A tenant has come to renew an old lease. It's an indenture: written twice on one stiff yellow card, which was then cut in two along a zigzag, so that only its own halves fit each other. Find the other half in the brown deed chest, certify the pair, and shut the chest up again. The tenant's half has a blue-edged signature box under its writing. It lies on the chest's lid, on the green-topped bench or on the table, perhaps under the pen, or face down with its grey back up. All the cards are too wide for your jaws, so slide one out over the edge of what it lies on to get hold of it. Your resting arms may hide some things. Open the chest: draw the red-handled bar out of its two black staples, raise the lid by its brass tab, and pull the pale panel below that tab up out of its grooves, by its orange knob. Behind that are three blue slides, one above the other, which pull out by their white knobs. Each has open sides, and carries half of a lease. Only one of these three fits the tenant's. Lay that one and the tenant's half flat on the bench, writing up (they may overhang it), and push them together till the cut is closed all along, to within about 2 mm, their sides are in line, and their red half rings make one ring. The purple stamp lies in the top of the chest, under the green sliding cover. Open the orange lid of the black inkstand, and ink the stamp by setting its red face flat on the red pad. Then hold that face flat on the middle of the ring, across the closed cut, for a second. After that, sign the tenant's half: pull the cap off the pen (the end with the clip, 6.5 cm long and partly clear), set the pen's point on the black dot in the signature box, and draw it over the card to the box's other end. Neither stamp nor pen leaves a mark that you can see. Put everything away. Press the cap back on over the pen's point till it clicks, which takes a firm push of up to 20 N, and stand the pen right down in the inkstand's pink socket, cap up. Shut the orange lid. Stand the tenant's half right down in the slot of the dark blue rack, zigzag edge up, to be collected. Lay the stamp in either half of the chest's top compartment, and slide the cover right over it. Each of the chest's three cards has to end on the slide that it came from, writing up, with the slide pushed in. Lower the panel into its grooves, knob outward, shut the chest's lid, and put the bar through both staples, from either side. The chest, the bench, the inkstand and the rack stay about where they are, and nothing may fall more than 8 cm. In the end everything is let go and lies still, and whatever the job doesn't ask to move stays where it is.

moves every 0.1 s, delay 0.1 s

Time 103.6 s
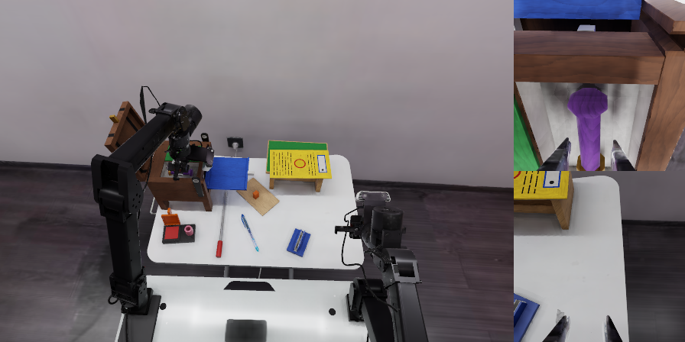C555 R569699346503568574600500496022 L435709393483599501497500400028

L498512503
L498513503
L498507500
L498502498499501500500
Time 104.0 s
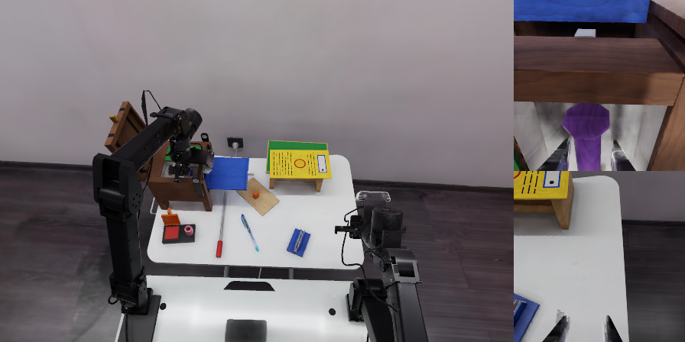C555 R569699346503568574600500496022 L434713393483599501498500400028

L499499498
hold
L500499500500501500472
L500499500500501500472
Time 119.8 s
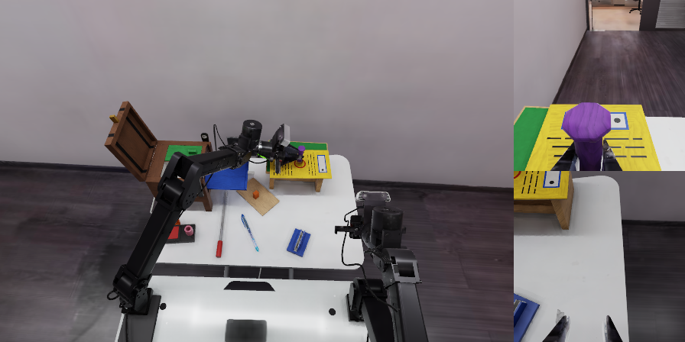C555 R569699346503568574600500496022 L535709409598517497497499400015

L500512499499499501490
L500516500498499502490
L500519501497498503490
L500516501498498502490
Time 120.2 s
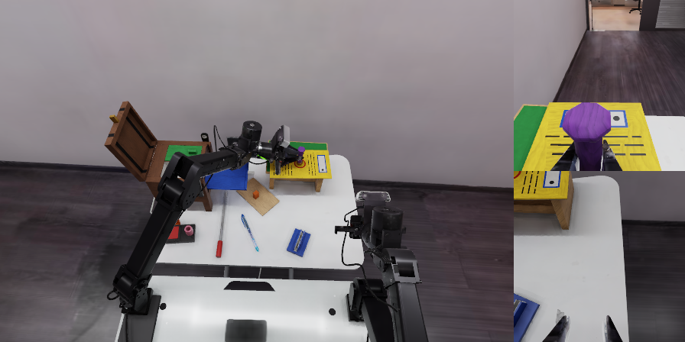C555 R569699346503568574600500496022 L535711409598517497497499400015

L500513500
L501510500
L501509500
L500509500
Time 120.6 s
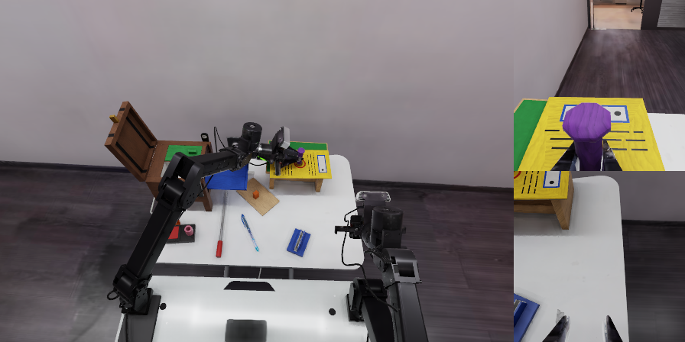C555 R569699346503568574600500496022 L535712409598518497498498400015

L500508500
L500508501
L500508500
L500507500
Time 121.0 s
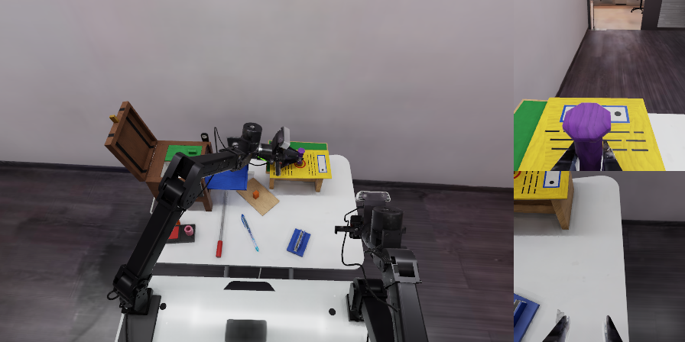C555 R569699346503568574600500496022 L535712409599517497498499400015

L500506500
L500506500
L500506500
L500505500
L500505500
L500505500
L500505500
L500505500
L500505500
L500505500
L500505500
L500500499498500501490
L500495498498501501490
L500491497499501500490
L500486497
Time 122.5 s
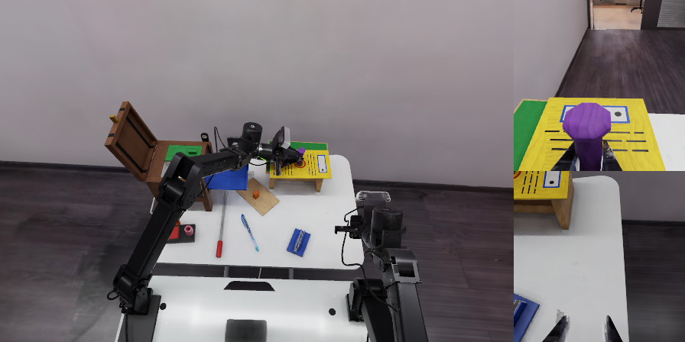C555 R569699346503568574600500496022 L535712409598518497498498400015

L495479497501501502490
L489472496501501504490
L479470496503501508490
L471470497504500511490
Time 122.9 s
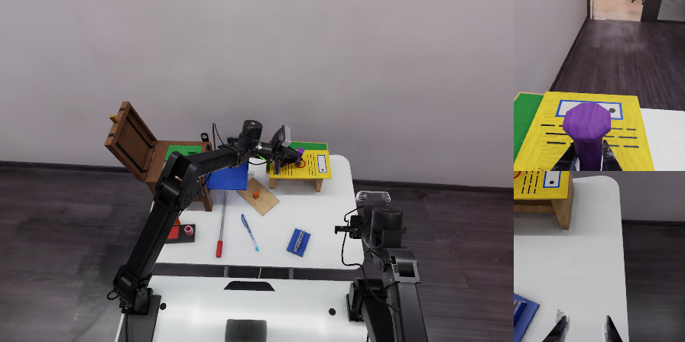C555 R569699346503568574600500496022 L533710408597524497499494400015

L466476495504501513490
L464482493503502514490
L462483491503503515490
L462481490504503515490
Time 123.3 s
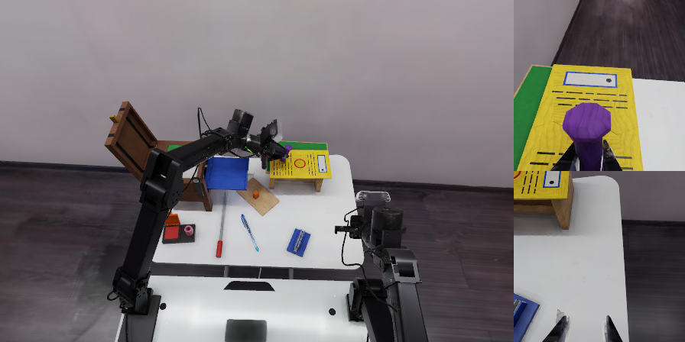C555 R569699346503568574600500496022 L520706407590543498500494400015

L459480489504503516490
L456481489504503517490
L450483487503503520490
L445484487502502522490
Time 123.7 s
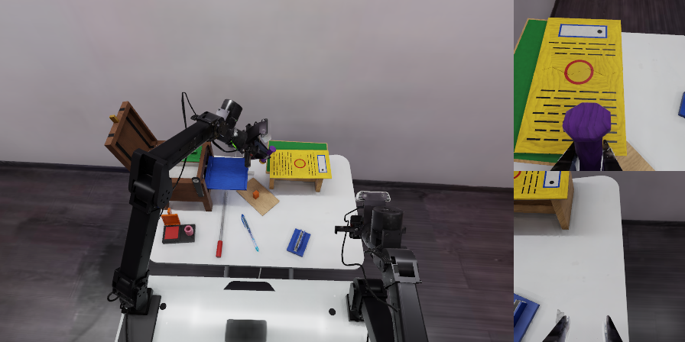C555 R569699346503568574600500496022 L504703403577564497499496400015

L437485485502502526490
L432487483502503528490
L429489482502503530490
L429491482502503530490
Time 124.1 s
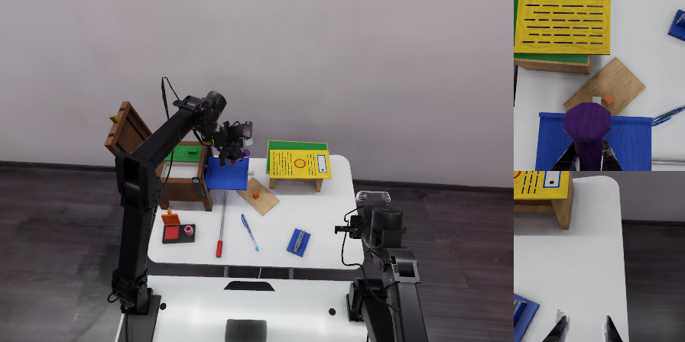C555 R569699346503568574600500496022 L481701399549587497499497400015

L429494483502502530490
L429497484502502530490
L432500487502501529490
L435501490503501527490
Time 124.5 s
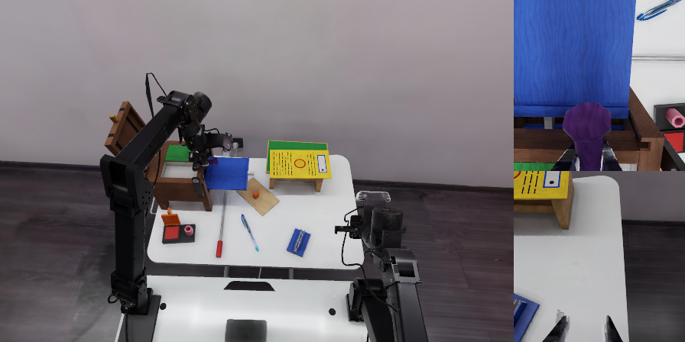C555 R569699346503568574600500496022 L454701393511599497498497400015

L448501495504501522490
L460500499505501517490
L481504504505501507490
L495507506503500500490
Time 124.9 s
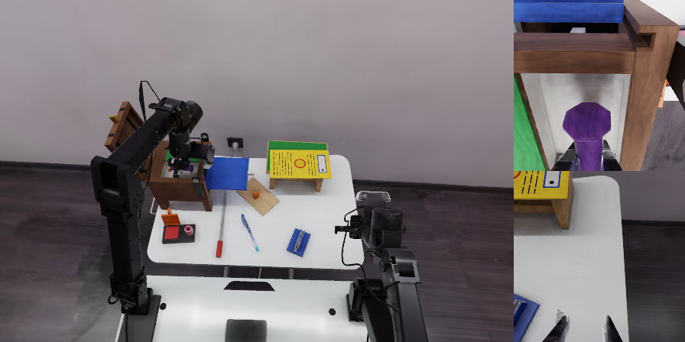C555 R569699346503568574600500496022 L436704391483598499497499400015

L502509508503500497490
L503511508502500497490
L501512505
L500510504
